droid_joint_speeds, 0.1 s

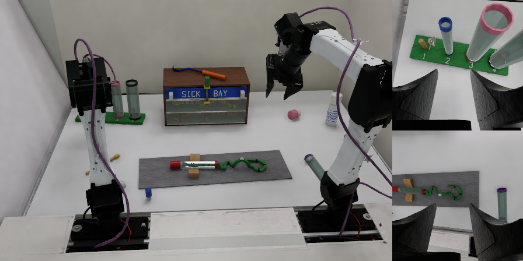R joints 22 80 88 -63 3 24, 300 -182 247, 54 15 -83, -1 -98 -19, 53. L joints 13 106 64 17 11 2, 512 394 116, 91 2 -42, 4 -100 4, 51. Camera -765 120 822, 83 -5 -55, -5 -100 0

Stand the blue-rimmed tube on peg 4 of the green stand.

[0.00, 0.00, 0.00, 0.00, 0.00, 0.00, 0.43, 0.03, 0.07, 0.07, 0.01, 0.04, 0.01, 0.47]
